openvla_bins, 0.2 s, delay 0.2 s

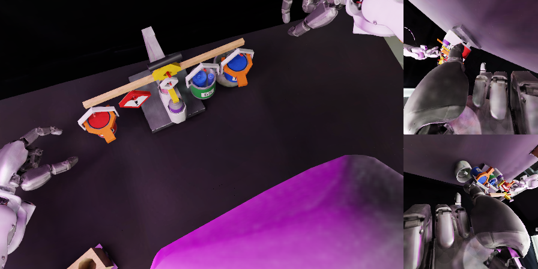R 192 -240 713, -33 40 85, 19 92 -35, 20, tips -41 -81 193, -37 -112 197, -24 -81 96, -2 -80 90, 17 -88 80. L -308 33 731, 64 -20 74, -56 -78 28, 65, tips -50 61 189, -50 143 195, -24 86 93, -4 87 86, 15 92 76. Camera 795, 0 -33 -94

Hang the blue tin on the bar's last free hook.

128 127 128 128 128 129 63 128 128 128 128 128 128 128 128 128 128 128 128 128 128 128 128 128 128 128 128 128 182 128 128 128 128 128 128 128 128 128 128 128 128 128 128 128
